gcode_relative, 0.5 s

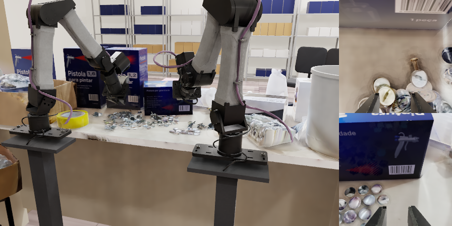R 324 -107 126, 86 27 -42, 30 -95 0, 15. L 368 188 59, 59 2 -80, 6 -100 2, 23. Camera -741 -349 392, 92 26 -30, 27 -96 0

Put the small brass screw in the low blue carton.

T1 G91 G1 X9.6 Y25.6 Z-19.4 A0.8 B-4.2 C1.8 S0.0
T2 G91 G1 X1.6 Y-2.8 Z-5.3 A0.3 B-0.2 C0.3 S21.2
